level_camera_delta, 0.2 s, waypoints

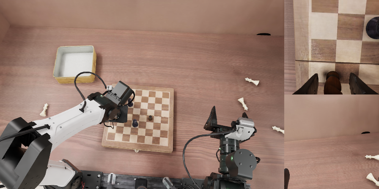R 292 621 222, 19 4 98, 98 7 -19, 96. L -106 763 264, 1 97 24, 100 1 -5, 37. Camera 809, 0 90 43, 100 0 0

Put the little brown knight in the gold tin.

R500500500 L500501499500500500496
